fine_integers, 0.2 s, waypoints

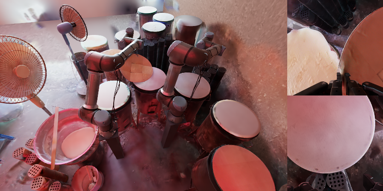R 424 -682 973, 0 0 -100, 82 57 0, 87. L 758 15 980, 28 13 -95, -77 -57 -31, 9. Camera -548 115 1823, 62 -14 -77, -22 -98 0
42438,-68180,97301,14526,27811,-24,8687,75827,1484,98005,-25638,13081,-2825,890

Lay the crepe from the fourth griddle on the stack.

42423,-68168,97296,14546,27808,-25,8760,81396,8576,106595,-23609,12628,-3798,31
